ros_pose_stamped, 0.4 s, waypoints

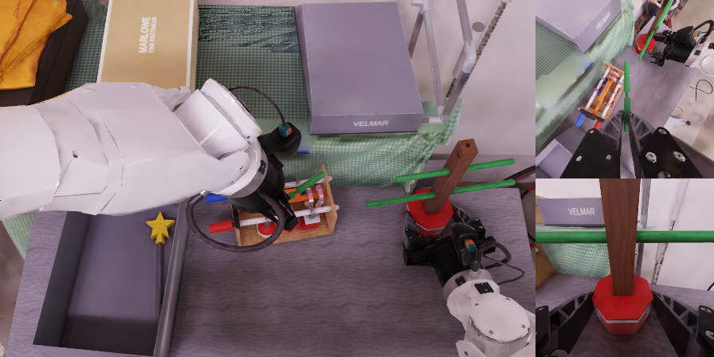R 422 -270 -67, 91 16 -38, 18 -98 0, 72. L 358 -6 117, 13 -32 -94, -79 -61 10, 8. Camera 24 3 876, 44 0 -90, 1 -100 0
right_pose: {position: {x: 0.4224, y: -0.2701, z: -0.0673}, orientation: {x: -0.827, y: -0.074, z: -0.555, w: 0.050}}
right_gripper: {position: 0.0719}
left_pose: {position: {x: 0.3580, y: -0.0058, z: 0.1174}, orientation: {x: 0.888, y: -0.425, z: 0.130, w: 0.117}}
left_gripper: {position: 0.0078}

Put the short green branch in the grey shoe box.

right_pose: {position: {x: 0.4223, y: -0.2700, z: -0.0673}, orientation: {x: -0.827, y: -0.074, z: -0.556, w: 0.050}}
right_gripper: {position: 0.0308}
left_pose: {position: {x: 0.3161, y: 0.1343, z: 0.0939}, orientation: {x: 0.967, y: -0.214, z: 0.096, w: 0.099}}
left_gripper: {position: 0.0000}
